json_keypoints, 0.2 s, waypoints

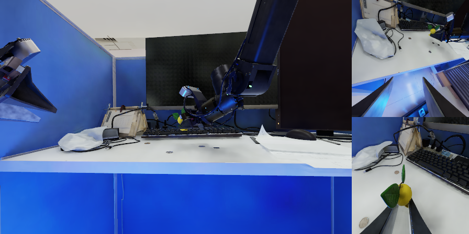R 479 -58 61, 61 66 -43, 73 -69 -1, 17. L 264 214 103, 75 -45 -49, -39 -89 23, 53. Camera -30 -33 94, 100 0 0, 0 -100 -1
{"right": {"points": [405.5, -137.4, 112.8, 465.7, -45.6, 61.0, 492.6, -71.1, 60.4]}, "left": {"points": [173.9, 267.9, 161.8, 249.4, 181.2, 111.7, 277.6, 246.2, 94.8]}}

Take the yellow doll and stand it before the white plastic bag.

{"right": {"points": [405.4, -140.4, 133.1, 456.9, -44.7, 81.2, 473.6, -55.8, 81.1]}, "left": {"points": [204.0, 266.9, 180.0, 265.0, 166.4, 136.5, 306.6, 223.9, 122.4]}}
